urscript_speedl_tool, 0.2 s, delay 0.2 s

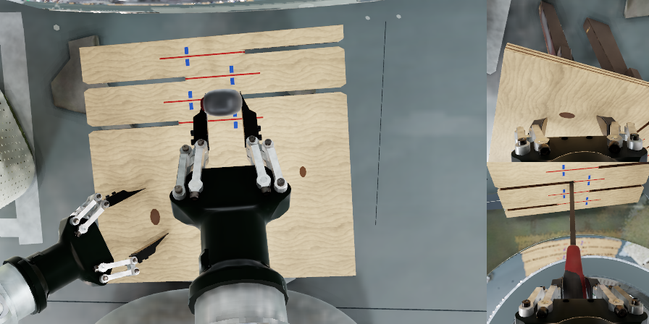R -80 512 -20, -16 69 70, -99 -16 -7, 29. L -214 732 -174, 58 76 29, -44 0 90, 66. Camera 954, -12 98 -14, 99 12 0

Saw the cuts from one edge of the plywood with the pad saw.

speedl(in_tool([0.064, 0.008, 0.066, 0.00, -0.01, 0.00]), a=5) # right
rq_move(255) # right
speedl(in_tool([0.000, 0.000, 0.000, -0.04, 0.00, 0.00]), a=5) # left
rq_move(83) # left
